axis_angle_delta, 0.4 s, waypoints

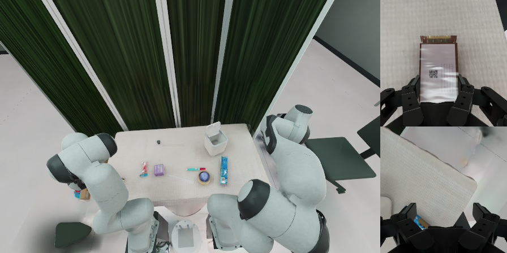R 309 -549 318, 0 0 -100, -85 -52 0, 85. L 271 501 29, -7 -42 -91, -99 15 0, 53. Camera -130 -52 1114, 62 -2 -78, -5 -100 -2

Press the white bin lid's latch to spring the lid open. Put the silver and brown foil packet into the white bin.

right position: 0.0 0.0 0.0; gripper: 8.5
left position: 0.0 0.0 2.2; rotation: -0.40 -0.88 0.26 0.2
